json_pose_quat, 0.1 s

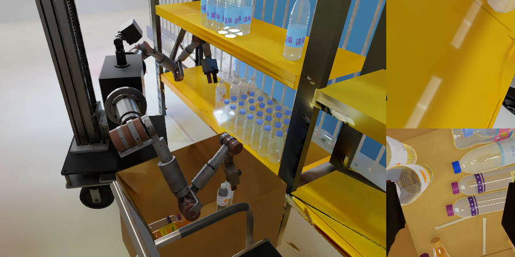R 436 -336 314, 18 1 -98, 10 -99 1, 55. L 477 386 528, 12 -51 -85, -61 -72 34, 72. Camera 109 -1308 1332, 11 82 -56, 99 -14 0
{"right": {"position": [0.436, -0.336, 0.314], "rotation": [0.002, -0.994, -0.052, -0.093], "gripper": 0.055}, "left": {"position": [0.477, 0.386, 0.528], "rotation": [0.234, 0.915, -0.296, 0.142], "gripper": 0.072}}

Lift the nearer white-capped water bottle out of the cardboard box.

{"right": {"position": [0.434, -0.323, 0.314], "rotation": [0.001, -0.994, -0.059, -0.092], "gripper": 0.054}, "left": {"position": [0.474, 0.379, 0.534], "rotation": [0.255, 0.898, -0.323, 0.153]}}
